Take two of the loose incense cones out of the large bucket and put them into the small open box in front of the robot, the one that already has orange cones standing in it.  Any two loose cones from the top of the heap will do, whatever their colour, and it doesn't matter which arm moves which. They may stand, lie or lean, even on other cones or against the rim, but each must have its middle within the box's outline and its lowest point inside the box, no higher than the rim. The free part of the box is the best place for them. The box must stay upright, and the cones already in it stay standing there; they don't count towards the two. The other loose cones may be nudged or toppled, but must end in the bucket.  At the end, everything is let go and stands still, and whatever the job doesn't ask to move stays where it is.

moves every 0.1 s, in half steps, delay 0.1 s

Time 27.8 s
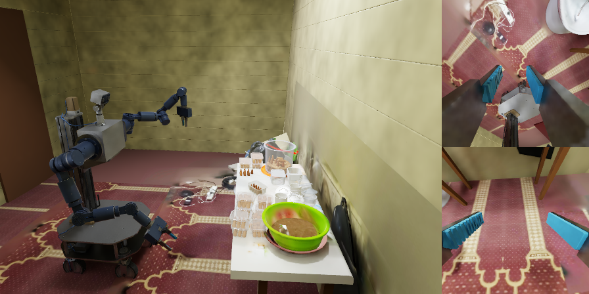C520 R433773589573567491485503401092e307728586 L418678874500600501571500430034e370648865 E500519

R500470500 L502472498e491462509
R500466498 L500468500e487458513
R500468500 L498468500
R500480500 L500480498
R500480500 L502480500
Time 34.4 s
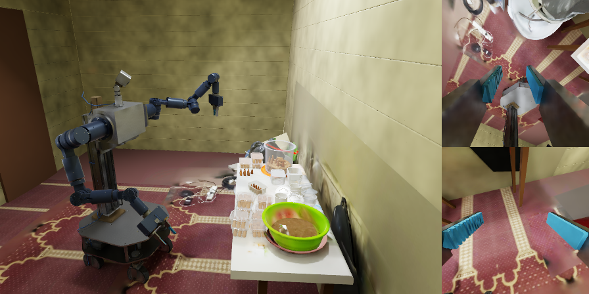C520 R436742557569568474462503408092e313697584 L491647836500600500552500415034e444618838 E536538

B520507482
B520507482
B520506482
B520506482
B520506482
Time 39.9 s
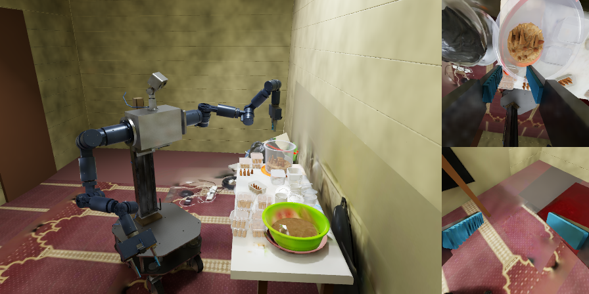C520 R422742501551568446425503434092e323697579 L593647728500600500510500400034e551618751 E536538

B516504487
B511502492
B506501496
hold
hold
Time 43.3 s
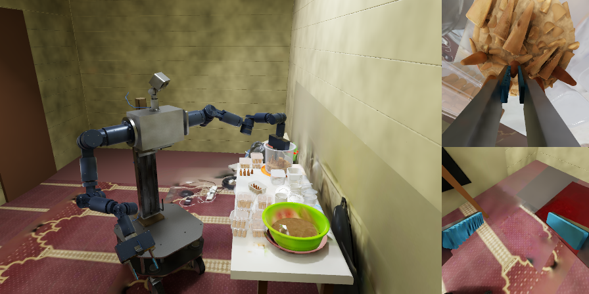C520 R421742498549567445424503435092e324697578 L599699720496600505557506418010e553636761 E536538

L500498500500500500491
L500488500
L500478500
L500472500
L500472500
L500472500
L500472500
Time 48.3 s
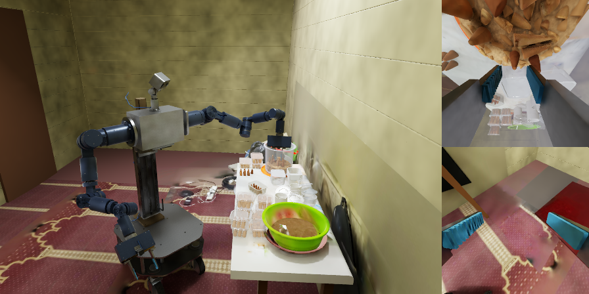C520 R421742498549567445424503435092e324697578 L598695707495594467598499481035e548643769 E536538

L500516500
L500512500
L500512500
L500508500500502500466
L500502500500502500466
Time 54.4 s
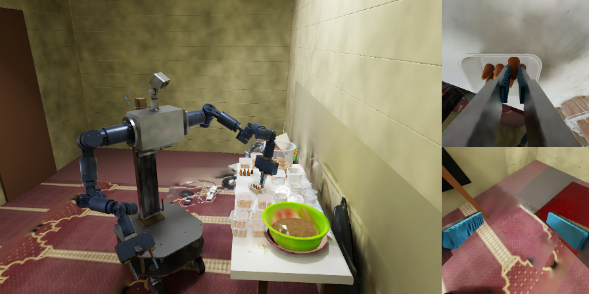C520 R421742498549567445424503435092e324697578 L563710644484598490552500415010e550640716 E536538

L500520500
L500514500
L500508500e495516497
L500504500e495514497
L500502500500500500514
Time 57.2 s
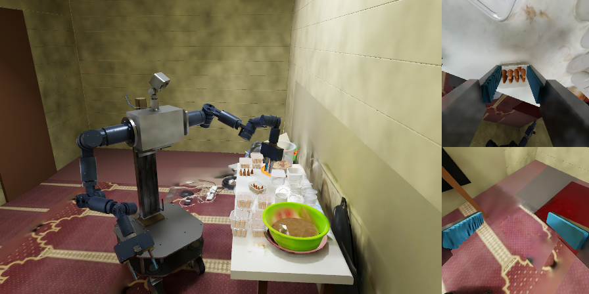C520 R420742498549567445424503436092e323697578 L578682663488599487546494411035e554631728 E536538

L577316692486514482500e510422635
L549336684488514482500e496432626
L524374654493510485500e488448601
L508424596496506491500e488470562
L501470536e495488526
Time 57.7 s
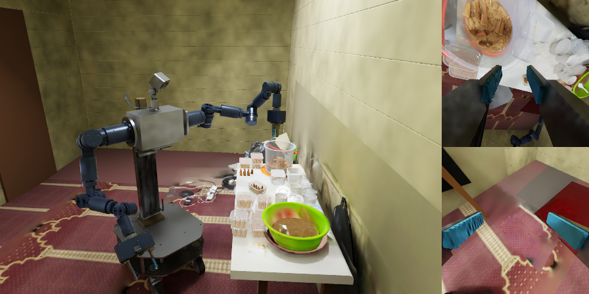C520 R421742498549567445424503435092e324697578 L590645705500598479534481408035e555616754 E536538

L501494506
L500498500
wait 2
L500504500e500502502
L502514502502506502500e500504500
L504530501503516504500e501508496
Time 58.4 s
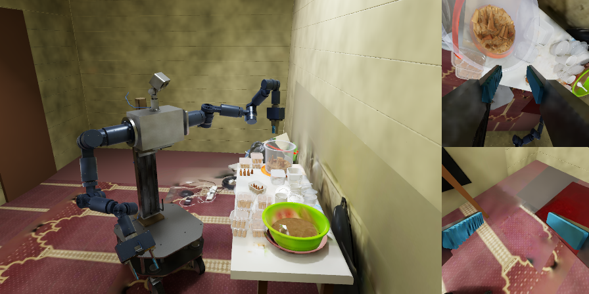C520 R421742498549567445424503435092e324697578 L590645706500598480532481407035e554616757 E536538

L507546503506522507500e502514491
L507560505506524509500e504516489
L507568507506528509500e504520489
L507576513506532511500e503522487
L503582516507532513500e503522485
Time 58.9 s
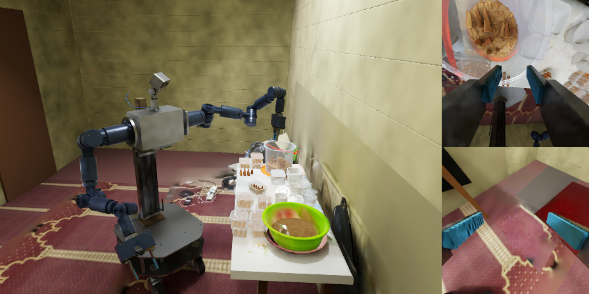C520 R421742498549567445424503435092e324697578 L592661708488598486508487401035e555620755 E536538

L500584520507532513500e503524487
L497584525505534513500e502526487
L495582527503532514500e502524487
L493574528503528514500e502522489
L491564526504524511500e500520490
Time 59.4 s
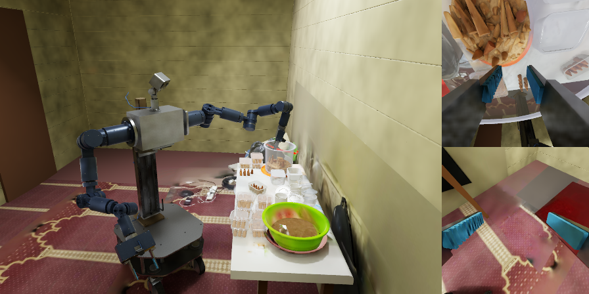C520 R421742498549567445424503435092e324697578 L591683714473596496479490403035e556626751 E536538

L490554522502520510500e501518494
L493540518502514508500e499514496
L496522511501508504500e500508498
L499508504e500504502
hold
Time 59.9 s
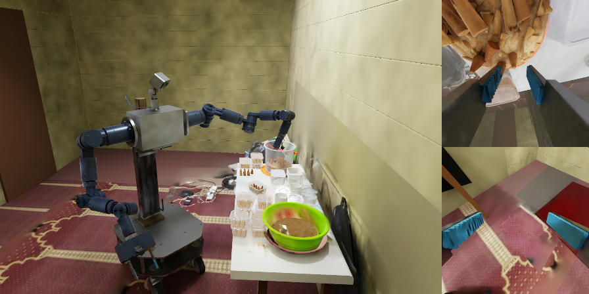C520 R421742498549567445424503435092e324697578 L590692718468595501468490406035e556629750 E536538

hold
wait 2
L500508498
L500516498
L500520500
L500522500
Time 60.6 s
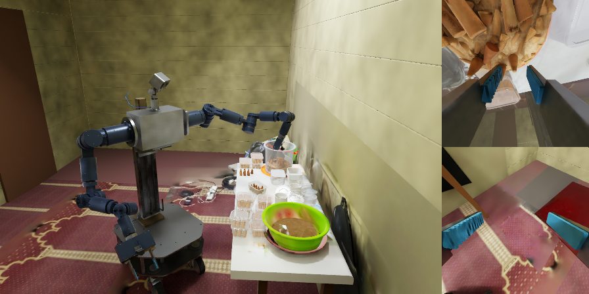C520 R421742498549567445424503435092e324697578 L590695718468595501468490406035e556631750 E536538

L500516500
L500512500
L500512500
L498508500500500500466
L498502500500500500466
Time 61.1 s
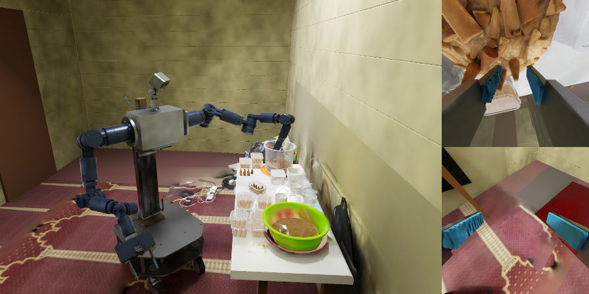C520 R421742498549567445424503435092e324697578 L590699718468595501468490406018e555632750 E536538

L500500500500500500483
L500498500500500500491
L500498500500500500491
L500500500500500500491
L500488500
L500476500
L500472500
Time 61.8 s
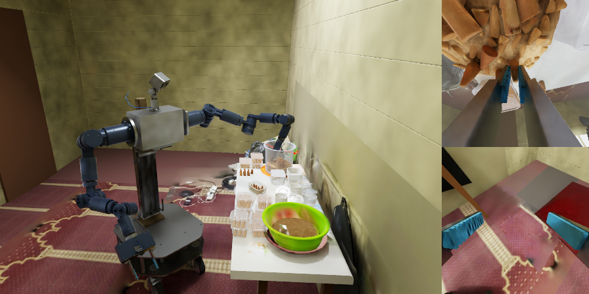C520 R421742498549567445424503435092e324697578 L590697718468595501467490406011e555632750 E536538

L500472500
L502472500
L502474500
L500484500
L500494498
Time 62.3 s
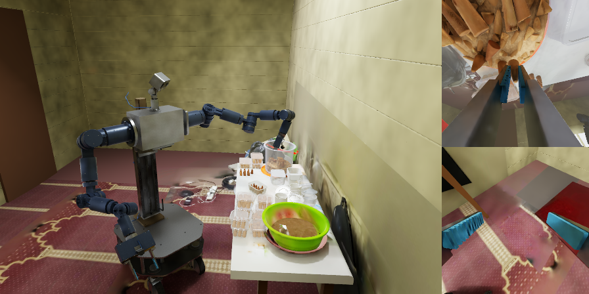C520 R421742498549567445424503435092e324697578 L590691718468595501468490406011e556629750 E536538

hold
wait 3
L500496498500498500491e500498502
L501488494500494498491e501496504
L503474485499488494491e499494504
L506462478498482492491e499490504
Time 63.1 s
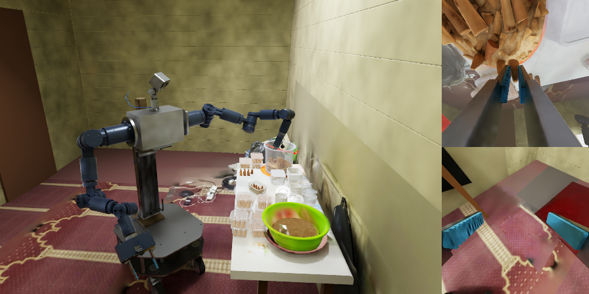C520 R421742498549567445424503435092e324697578 L590688716470595500472491404011e556628750 E536538

L507454474498478492491e501484504
L507444472496474493491e501482504
L504436471496472491491e499482506
L502430469496470491491e500480508
L502426471494468491491e500480508
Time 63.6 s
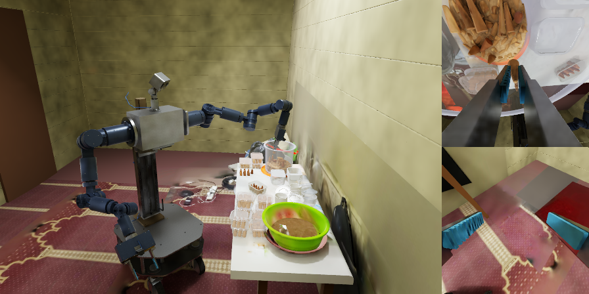C520 R421742498549567445424503435092e324697578 L591673709478597491497490401011e556624751 E536538

L501426473494466489491e498480511
L498426478494466491491e498482513
L494428483493468493491e498482509
L495432485492472491491e498484511
L494440489493474493491e498486511
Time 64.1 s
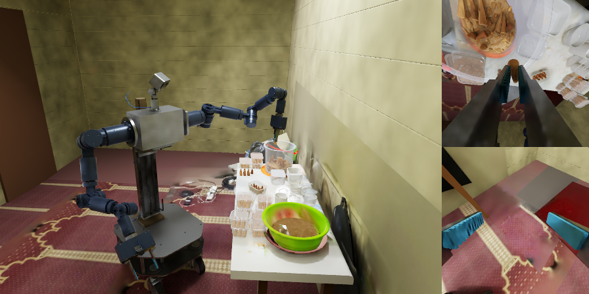C520 R421742498549567445424503435092e324697578 L591655703491598480527483405011e555619753 E536538

L494448491493476495491e498488509
L494456493493480495491e497490507
L495468497495486497491e499492504
L496482499498492498491e498494502
L498492498e500498502
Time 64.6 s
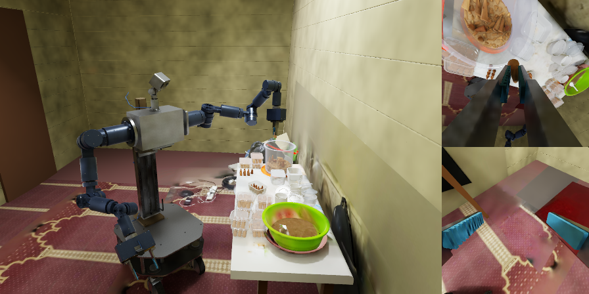C520 R421742498549567445424503435092e324697578 L589645702498597474542478412011e555617755 E536538

hold
hold
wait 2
L502510487e501500496
L498536451504496501491e504506481
L489574406509492502491e507514464
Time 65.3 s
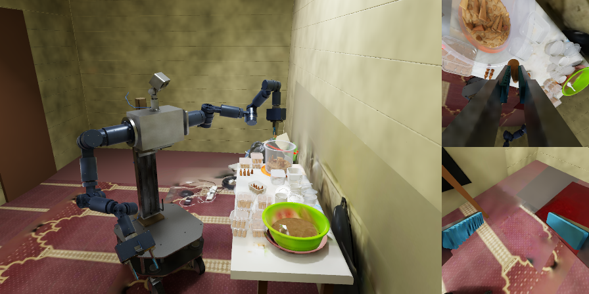C520 R421742498549567445424503435092e324697578 L589648698498597475544478413011e555618752 E536538

L472612371509490502491e508524449
L446640356509492506491e507532442
L418660359508494509491e505536436
L397662374506494511491e500540439
L386650403505498513491e497538444
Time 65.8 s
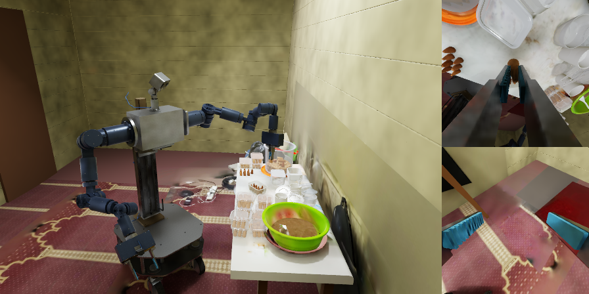C520 R421742498549567445424503435092e324697578 L573684662494598482553488416011e556625740 E536538

L397618433505500513491e495532456
L432572465504498509491e496520472
L473526487e498508490
L495504497
hold
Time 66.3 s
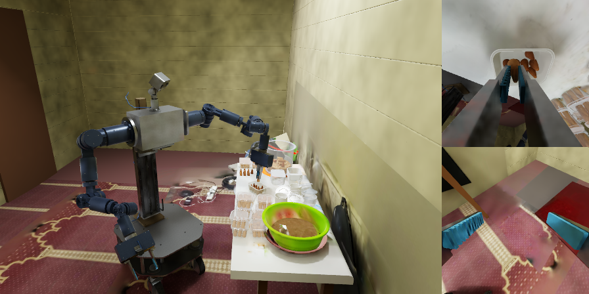C520 R421742498549567445424503435092e324697578 L559701652488598484554493416011e556631732 E536538

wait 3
L500508500
L500518498498498500491
L500522498e494540501
L498524500e491548498
L496528503
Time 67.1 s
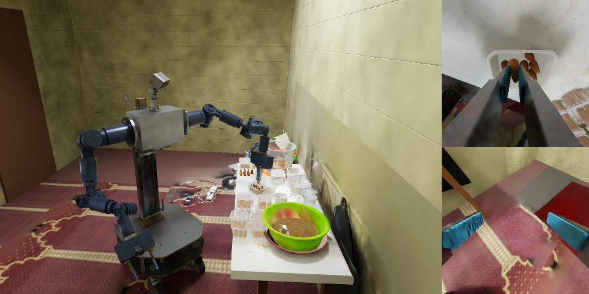C520 R421742498549567445424503435092e324697578 L558705652488598483555493417011e555636732 E536538

L500528502
L500526500e491532496
L500526500e491538496
L498522500
L498514500
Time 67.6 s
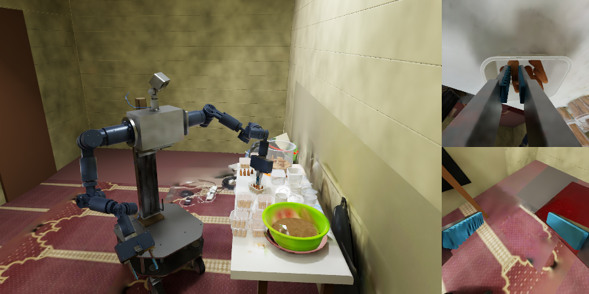C520 R421742498549567445424503435092e324697578 L558712652488598483555493417011e554643732 E536538

L500506500
L500504500
L500502500500500500514e495512497
L500500500502500500510e495510497
L500500500500500500505
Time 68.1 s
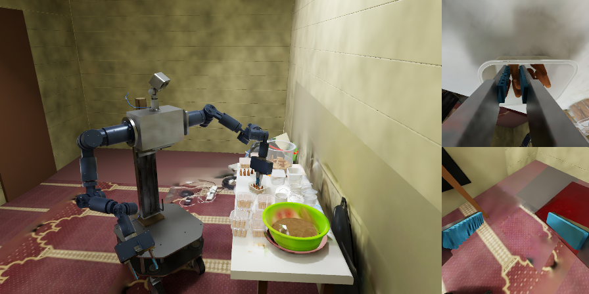C520 R421742498549567445424503435092e324697578 L558713652488598484555493417022e553645732 E536538

hold
hold
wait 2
L500488500
L500476500
L500472500
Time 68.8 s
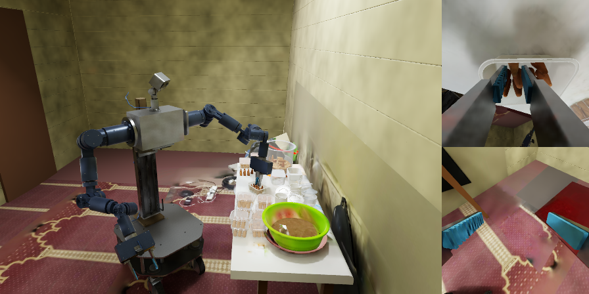C520 R421742498549567445424503435092e324697578 L558712652488598484554493416020e553645732 E536538

L500472500
L500472500
L500474500
L500474500500500500514
L502472500500500500514
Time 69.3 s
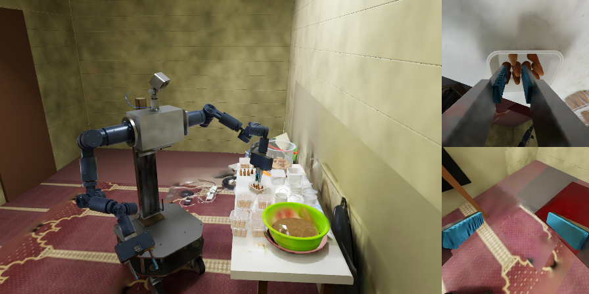C520 R421742498549567445424503435092e324697578 L558705652488598484554493416030e554642731 E536538

L502482500
L500494498
hold
hold
L505482505507500494500e502486487
L515444515520502486500e502456461
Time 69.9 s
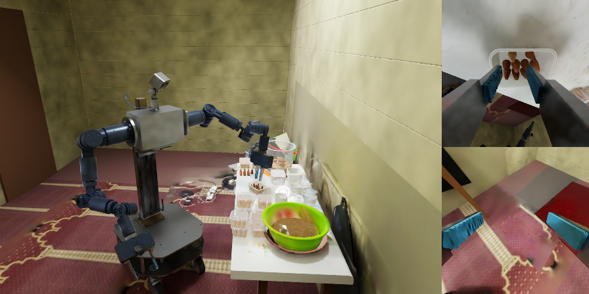C520 R421742498549567445424503435092e324697578 L558702653488598484555493416034e554640730 E536538

L523410524527502480500e499432445
L522418520523500481500e497440456
L509460506510500490500e498470480
L502490500
hold
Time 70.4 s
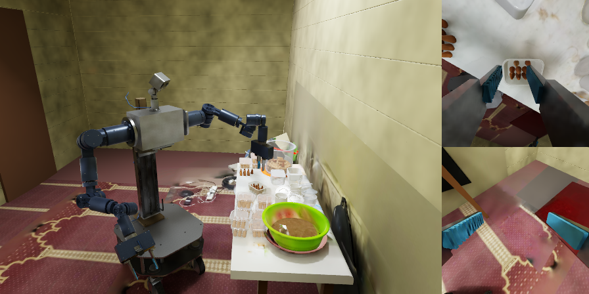C520 R421742498549567445424503435092e324697578 L562688657500600500554500416034e554629722 E536538

hold
hold
hold
hold
hold
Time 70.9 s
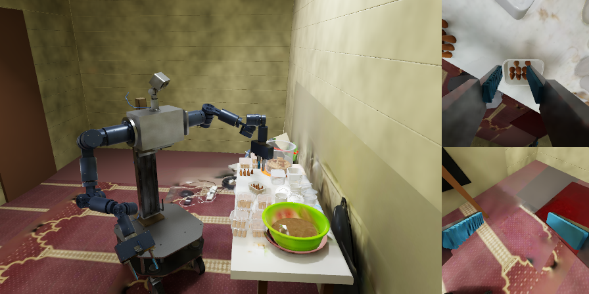C520 R421742498549567445424503435092e324697578 L562688657500600500554500416034e554629722 E536538

hold
hold
hold
hold
hold
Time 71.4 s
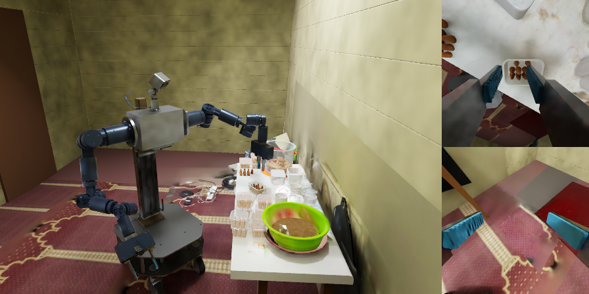C520 R421742498549567445424503435092e324697578 L562688657500600500554500416034e554629722 E536538

hold
hold
hold
hold
hold
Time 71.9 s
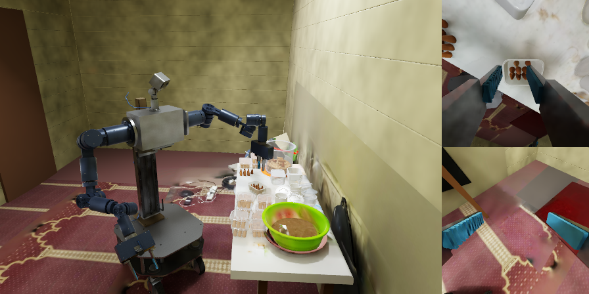C520 R421742498549567445424503435092e324697578 L562688657500600500554500416034e554629722 E536538

done
